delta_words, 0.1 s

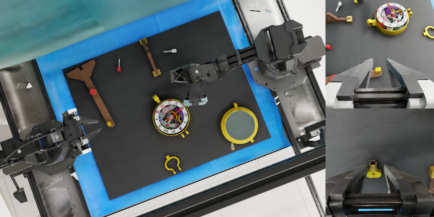R 95 1332 245, -5 98 17, -99 -3 -15, 24. L -230 1159 30, 76 58 29, 36 -1 -93, 22. Camera 1361, 0 100 8, 100 0 0

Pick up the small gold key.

R right 4 down 6 away 1 tipright 1 open 1 L right 0 open 1
